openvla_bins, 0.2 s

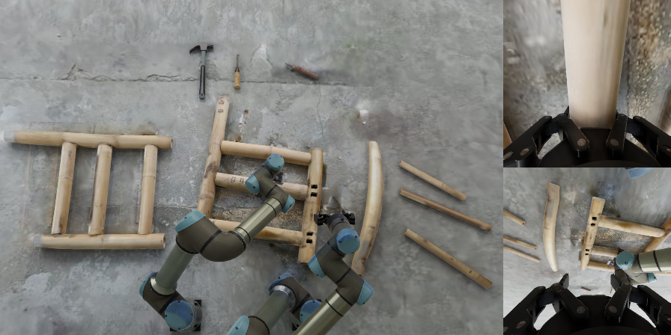R 311 178 1755, -1 -22 98, -100 3 -1, 88. L 32 100 2220, -23 41 88, -16 88 -45, 76. Camera 2158, 1 -31 -95

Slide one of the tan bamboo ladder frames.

128 128 128 128 128 128 255 128 129 128 128 128 128 105
